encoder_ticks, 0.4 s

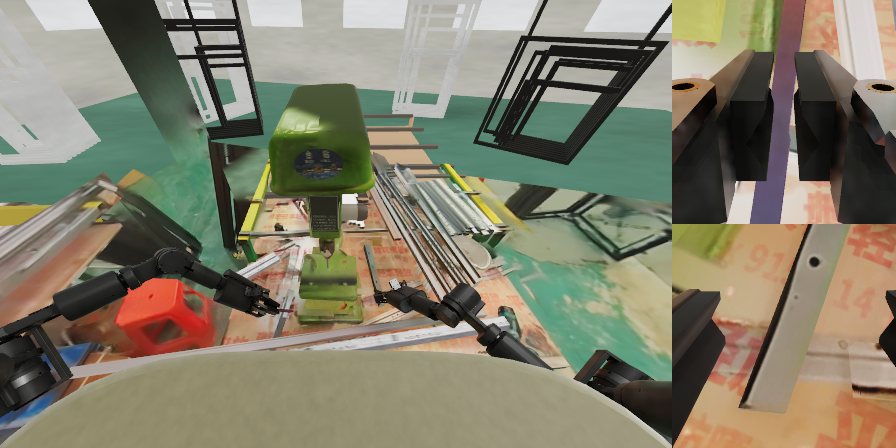R joints -78 69 52 -96 9 52 16, 557 -192 88, 63 23 -74, 41 -91 7, 61. L joints -114 -55 142 -88 109 -58 -121, 449 209 148, 2 -58 -82, -100 -5 1, 8. Torso joints 236. Base. Camera 116 1 870, 72 0 -70, 0 -100 0
1156,2831,2642,952,2149,2644,2233,61,755,1421,3660,1043,3287,1389,670,8,236,0,0,2048

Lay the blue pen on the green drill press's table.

1293,2692,2536,953,2463,2673,1970,62,677,1474,3654,900,3294,1326,475,0,236,0,0,2049
